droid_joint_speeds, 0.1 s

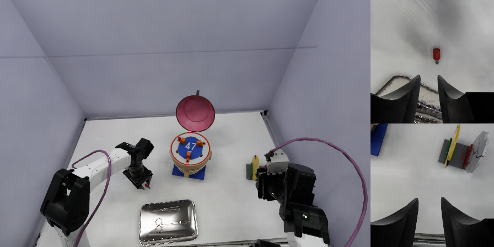R joints -16 41 51 -50 -15 -13, 216 -327 220, 76 5 -64, 7 -100 1, 34. L joints -27 110 79 -58 -8 -73, 302 138 53, 6 11 -99, 72 -69 -3, 27. Camera -46 -53 878, 65 -1 -76, -4 -100 -2

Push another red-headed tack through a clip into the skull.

[0.00, 0.00, 0.00, 0.00, 0.00, 0.00, 0.60, 0.01, 0.00, 0.00, 0.01, 0.01, 0.01, 0.67]
